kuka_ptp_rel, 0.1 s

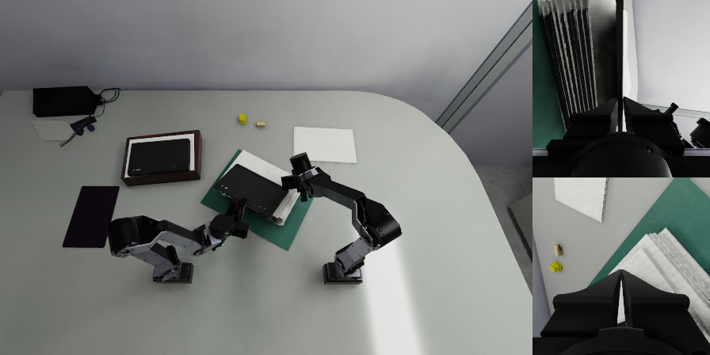R joints 28 89 45 -9 11 -77, 343 -140 115, 61 12 -79, -77 -17 -62, 0. L joints -64 85 11 53 -35 79, 228 50 132, 85 -45 -29, 25 -16 96, 5. Camera -198 -16 1028, 50 -1 -86, 0 -100 1

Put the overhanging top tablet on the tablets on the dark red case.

R: PTP_REL {A1 0.02, A2 -0.03, A3 0.05, A4 -0.08, A5 0.00, A6 -0.03}
L: PTP_REL {A1 5.28, A2 -7.03, A3 -0.81, A4 -5.61, A5 2.21, A6 0.76}
L: GRIP(0.0)
